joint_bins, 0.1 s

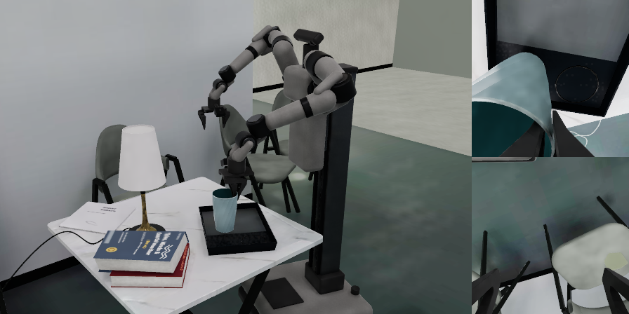R joints -65 103 -81 -129 -4 16 -57, 266 -361 191, 1 -1 -100, 100 -2 1, 89. L joints -58 73 -65 -102 -4 16 -65, 427 339 161, 3 0 -100, -100 4 -3, 6. Camera 942 1685 825, -34 -88 -34, -93 36 0

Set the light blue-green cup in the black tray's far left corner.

128 128 128 128 128 128 128 252 130 128 128 129 127 126 130 0
